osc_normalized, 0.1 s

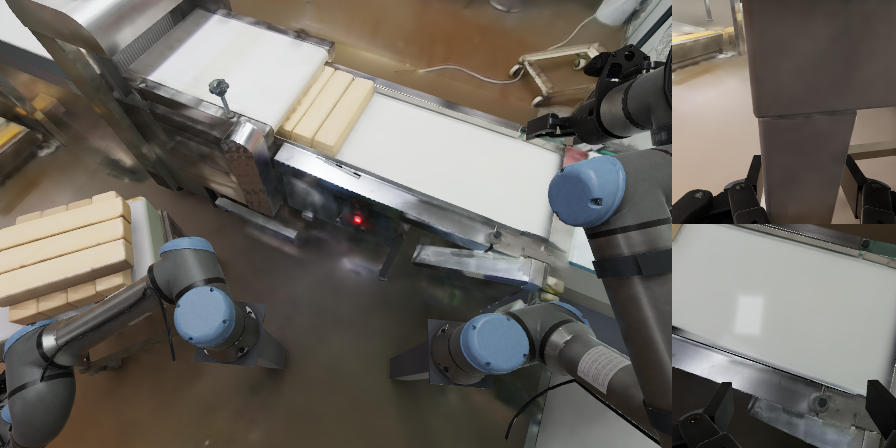R 368 -371 427, 49 0 -87, -1 -100 -1, 88. L -76 1109 -364, 87 32 -37, 34 -94 0, 53. Camera -119 29 920, 46 2 -89, 9 -100 2

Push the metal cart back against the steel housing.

[0.000, 0.000, 0.000, 0.000, 0.000, 0.000, -1.00, 0.006, -0.018, -0.003, 0.002, -0.006, -0.010, -0.21]
